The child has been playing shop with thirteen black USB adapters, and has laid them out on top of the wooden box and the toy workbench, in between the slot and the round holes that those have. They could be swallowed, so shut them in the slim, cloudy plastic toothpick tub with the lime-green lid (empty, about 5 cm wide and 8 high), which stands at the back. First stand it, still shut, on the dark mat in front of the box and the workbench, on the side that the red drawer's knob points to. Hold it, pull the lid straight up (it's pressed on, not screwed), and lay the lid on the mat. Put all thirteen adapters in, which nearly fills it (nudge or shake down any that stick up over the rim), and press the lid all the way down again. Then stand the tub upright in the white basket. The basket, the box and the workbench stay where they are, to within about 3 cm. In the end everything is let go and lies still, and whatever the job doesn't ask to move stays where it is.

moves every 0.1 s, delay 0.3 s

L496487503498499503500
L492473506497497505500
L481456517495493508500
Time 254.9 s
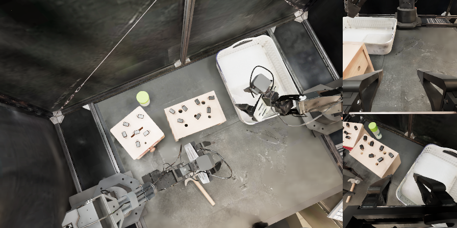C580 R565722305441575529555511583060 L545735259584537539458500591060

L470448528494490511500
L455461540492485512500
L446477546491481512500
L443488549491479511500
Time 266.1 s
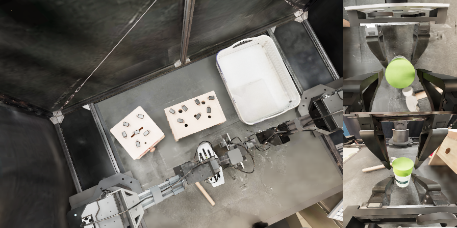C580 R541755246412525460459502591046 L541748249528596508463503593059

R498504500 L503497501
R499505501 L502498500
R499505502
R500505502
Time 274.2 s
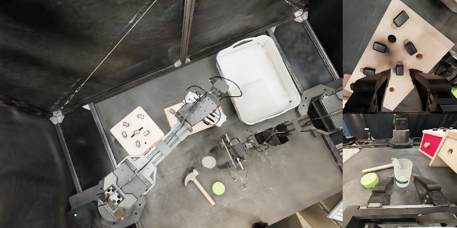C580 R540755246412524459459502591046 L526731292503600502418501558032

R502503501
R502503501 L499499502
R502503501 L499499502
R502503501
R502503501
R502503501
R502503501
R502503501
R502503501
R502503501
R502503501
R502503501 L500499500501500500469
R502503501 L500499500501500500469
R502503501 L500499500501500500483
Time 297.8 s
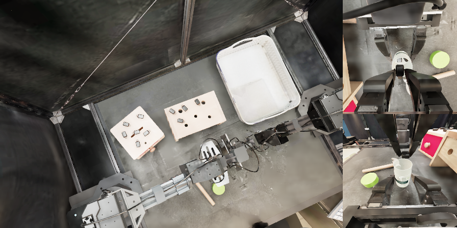C580 R540755246412524459458502591046 L539740250517598505463502593014

R502503501 L500506500
R502503501 L500505500
R502503501 L500505500
R502503501 L500505500
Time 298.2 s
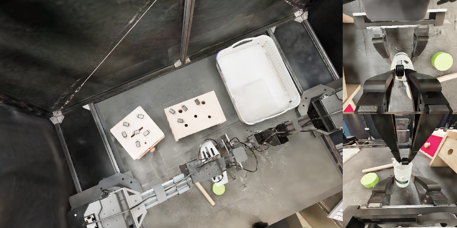C580 R540755246412524459458502591046 L540743250517598505463502593014

R502503501 L500503500
R502503501 L500502500
R502503501
R502503501
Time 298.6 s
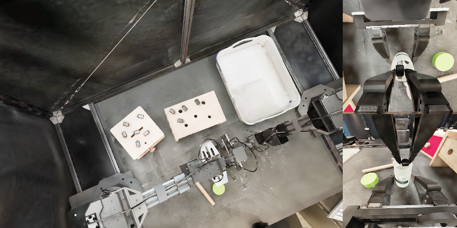C580 R540755246412524459458502591046 L539744250516599505463501593014

R502503501
R502503501
R502503501 L500500500500500500514
R502503501 L500500500500500500505
R502503501
R502503501
R502503501
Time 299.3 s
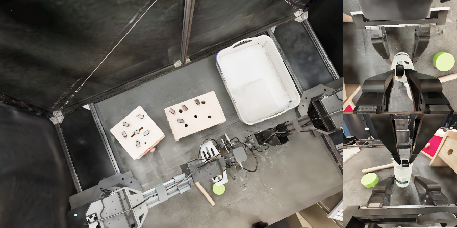C580 R540755246412524459458502591046 L539744250516599505463501593018

R502503501
R502503501
R502503501 L500484502
R502503501 L501469503
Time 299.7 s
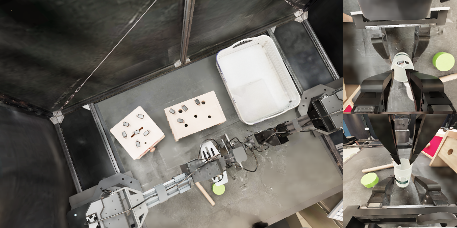C580 R540755246412524459458502591046 L539744250516599505463501593018

R502503501 L500460515500489498500
R502503501 L498457524500478497500
R502503501 L495461534499469498513
R502503501 L493464539498466498513
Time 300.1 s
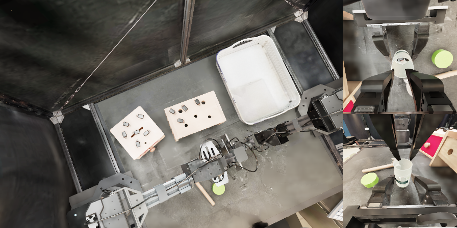C580 R540755246412524459458502591046 L539741250513599504462501592018

R502503501 L492468542498465498508
R502503501 L491474542498466499500
R502503501 L491480542498466500500
R502503501 L491484543498466500500
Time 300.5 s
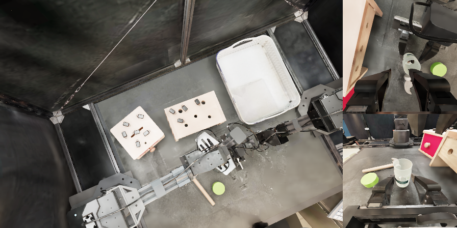C580 R540755246412524459458502591046 L537729259512599507431503572030

R502503501 L490489544498466500500
R502503501 L490491545497465500500
R502503501 L489493546497465500500
R502503501 L488494546498466500500
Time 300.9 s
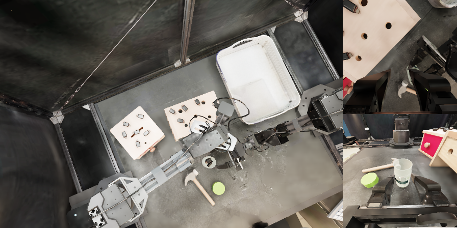C580 R540755246412524459458502591046 L533724272508599508407504537031

R502503501 L489495546498466500500
R502503501 L489494546498466500500
R502503501 L488494544498465500500
R502503501 L488495543498465499500
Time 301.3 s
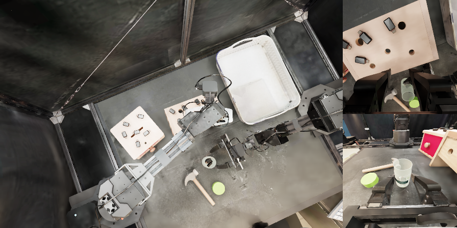C580 R540755246412524459458502591046 L529724286503600507400503494031

R502503501 L490504533498475499500
R502503501 L492513524499485500500
R502503501 L495516513500493500500
R502503501 L498515506
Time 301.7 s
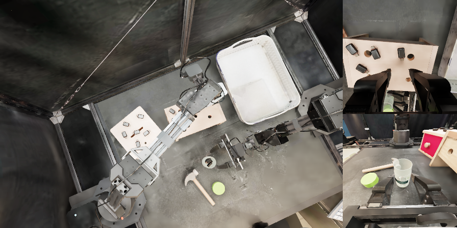C580 R540755246412524459458502591046 L526724299499600504411501454031

R502503501 L498511503
R502503501 L499509502
R502503501 L498504501
R502503501 L497500501
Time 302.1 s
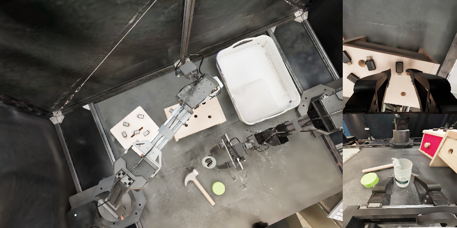C580 R540755246412524459458502591046 L525731303499600503416501446031

R502503501 L498499500
R502503501 L497499501
R501503502 L497499501
R502503501 L497499501
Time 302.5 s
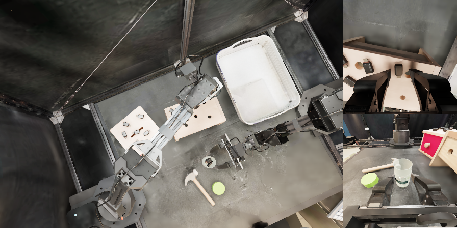C580 R540755246412524459458502591046 L525732303499600503416501446031

R502503501 L497499500
R502503501 L498499500
R502503501 L498499500
R502503501 L498499501500500500469
R502503501 L498499500500500500469
R502503501 L497499500500500500483
R502503501 L497499500500500500488
R502503501 L497499500500500500488
R502503501 L497499500500500500488
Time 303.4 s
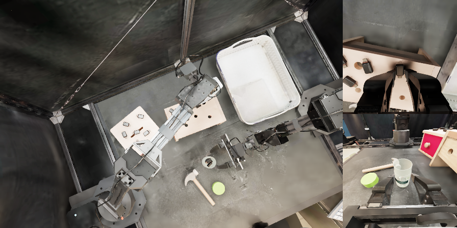C580 R540755246412524459458502591046 L526732303499600504416501446013

R502503501 L497485498
R502503501 L498471496
R502503501 L502469486501511499490
R502503501 L507471478504523498490
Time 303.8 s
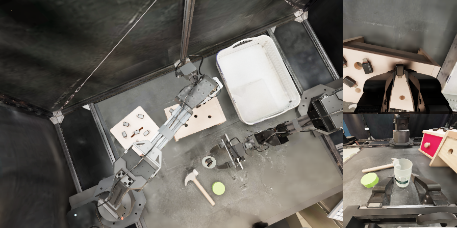C580 R540755246412524459458502591046 L525732303499600504416501446013

R502503501 L511478467505531497490
R502503501 L514486459505534497490
R502503501 L514490457505535497490
R502503501 L512491458506534497490
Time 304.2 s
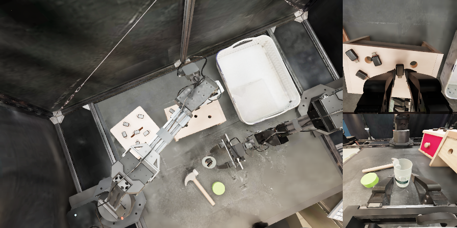C580 R540755246412524459458502591046 L525727298499600503408500460013

R502503501 L511492458505534498490
R502503501 L511493459505534498490
R502503501 L511495459505534498490
R502503501 L512496460505534497490
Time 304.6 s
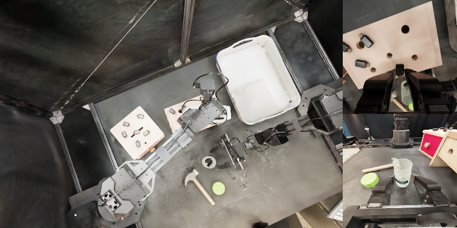C580 R540755246412524459458502591046 L529726284503600506400503502014

R502503501 L511499460504534497490
R502503501 L512503460504534497490
R502503501 L512507461504534497490
R502503501 L512510460504534497490
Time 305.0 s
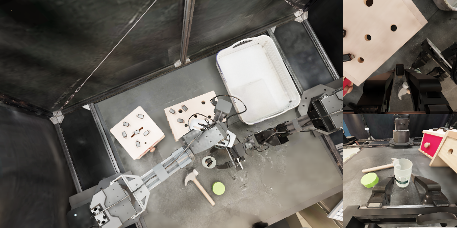C580 R540755246412524459458502591046 L533727271507599507410503543014

R502503501 L511512462504534498490
R501503502 L512513463504534498490
R502503501 L510515471503526498490
R502503501 L508516478502519497490
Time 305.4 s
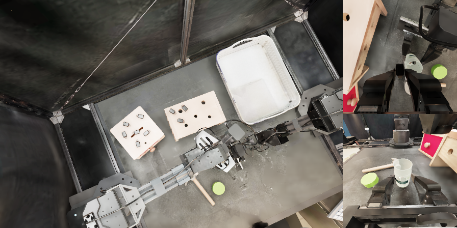C580 R540755246412524459458502591046 L537732256512599506439502579014

R502503501 L505517488501510497490
R502503501 L504518495501504498490
R502503501 L504516498
R502503501 L503517498
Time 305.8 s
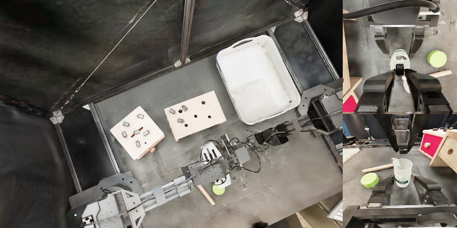C580 R540755246412524459458502591046 L539738248514599505460501592014

R502503501 L503512498
R502503501 L503506498
R502503501 L503503498
R502503501 L502503498
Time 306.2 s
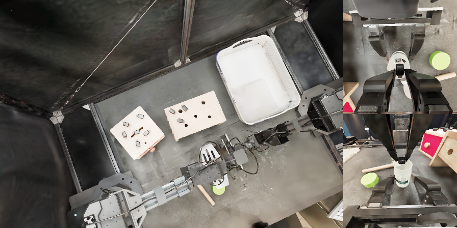C580 R540755246412524459458502591046 L540743248516599506462501592014

R502503501 L502501499
R502503501 L502500499
R502503501
R502503501
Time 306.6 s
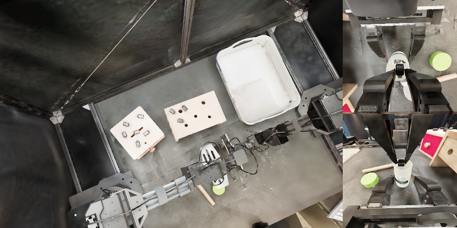C580 R540755246412524459458502591046 L540744248516599506462501593014

R502503501
R502503501
R502503501 L501500500500500500514
R502503501 L501500500500500500505
R502503501
R502503501
R502503501
R502503501
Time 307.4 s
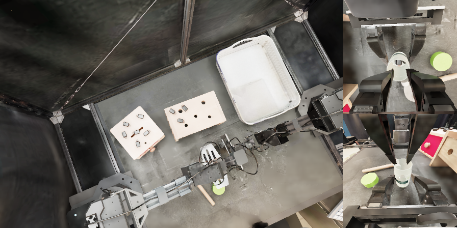C580 R540755246412524459458502591046 L540744248516599506463500593020

R502503501
R502503501 L500484501
R502503501 L500467503
R502503501 L492456519501512500500
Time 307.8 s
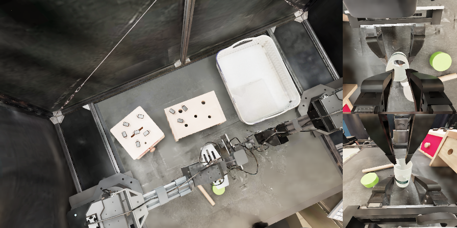C580 R540755246412524459458502591046 L540744248516599506463501593018

R502503501 L485451534502523500500
R502503501 L477454549502528501513
R502503501 L473458556502529502513
R502503501 L471468557502530503508
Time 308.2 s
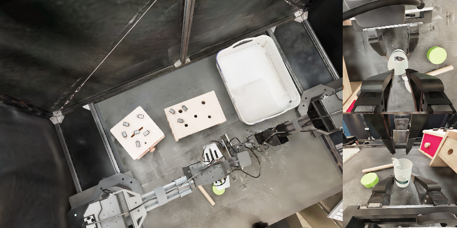C580 R540755246412524459458502591046 L540736249513599503474501597018

R502503501 L470475558502530503500
R502503501 L469487559502531504500
R502503501 L468493561502531504500
R502503501 L467498562502531504500
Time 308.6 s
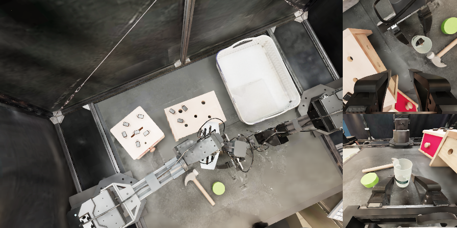C580 R540755246412524459458502591046 L532725266510599499516499599030

R502503501 L466498561502531505500
R502503501 L471504551501524504500
R502503501 L477510541501518503500
R502503501 L485516523500509502500
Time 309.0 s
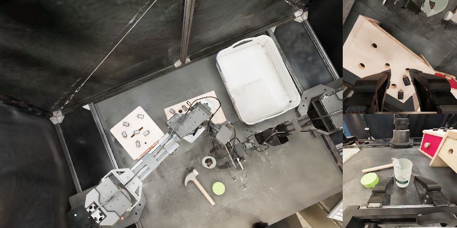C580 R540755246412524459458502591046 L523723286504600497557500582031

R502503501 L490520510
R502503501 L495516503
R502503501 L496513501
R502503501 L495507500
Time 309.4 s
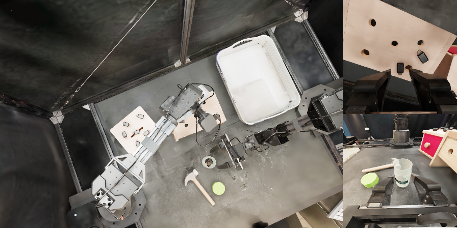C580 R540755246412524459458502591046 L517728297500600497574502567031

R502503501 L495504500
R502503501 L495501499
R502503501 L494501499
R502503501 L495500499
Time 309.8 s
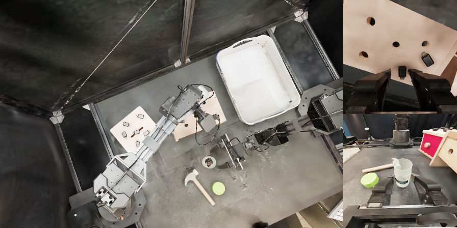C580 R540755246412524459458502591046 L517732298500600497574502567031

R502503501 L495500499
R502503501 L495500500
R502503501 L496499501
R502503501 L496499501
R502503501 L496499501500500500469
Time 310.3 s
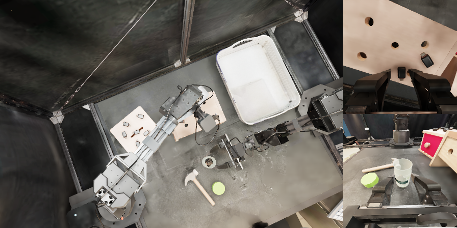C580 R540755246412524459458502591046 L517732298500600497574502567031

R502503501 L496499501500500500469
R502503501 L498498501501500499483
R502503501 L500499500501500499488
R502503501 L500499500500500500488
R502503501 L500499500500500500488
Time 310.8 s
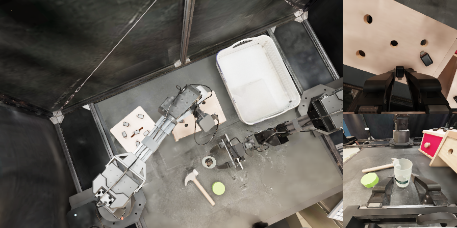C580 R540755246412524459458502591046 L516732298500600497574502568013

R502503501 L501484498
R502503501 L503469495
R502503501 L514469480501487497490
R502503501 L524476465501475495490
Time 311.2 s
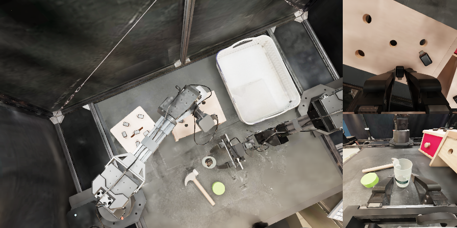C580 R540755246412524459458502591046 L516732298500600496574503568014

R502503501 L534487451500469494490
R502503501 L537495444500469494490
R502503501 L536499443500469494490
R502503501 L534501443500469494490
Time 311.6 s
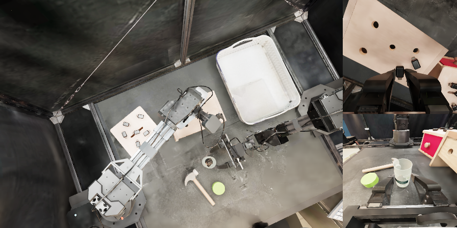C580 R540755246412524459458502591046 L518725291502600496556502583014

R502503501 L533506444499468494490
R502503501 L532511446499468493490
R502503501 L532517448500468493490
R502503501 L531522449500468494490
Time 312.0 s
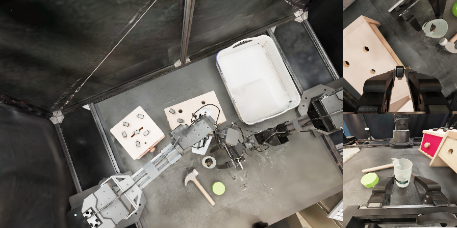C580 R540755246412524459458502591046 L528726273508600498516500599014

R502503501 L525523459500476495490
R502503501 L520523469500484496490
R502503501 L511524484501492498490
R502503501 L507526492
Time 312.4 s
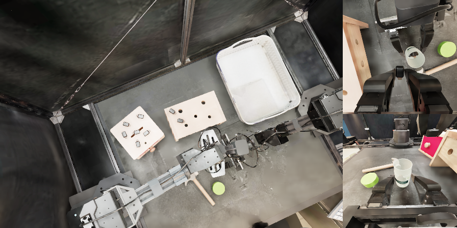C580 R540755246412524459458502591046 L537732256514599503473501596014

R502503501 L505526496
R502503501 L504523497
R502503501 L503516497
R502503501 L503509497
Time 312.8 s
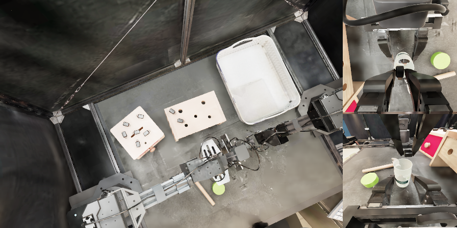C580 R540755246412524459458502591046 L540739251516599505462501593014

R502503501 L503506497
R502503501 L503505497
R502503501 L503505497
R502503501 L503505497
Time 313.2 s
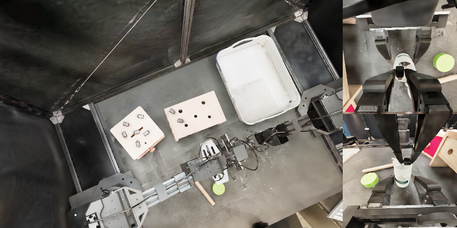C580 R540755246412524459458502591046 L540743251516598505463501593014

R502503501 L503503496
R502503501 L502502498
R502503501
R502503501
R502503501
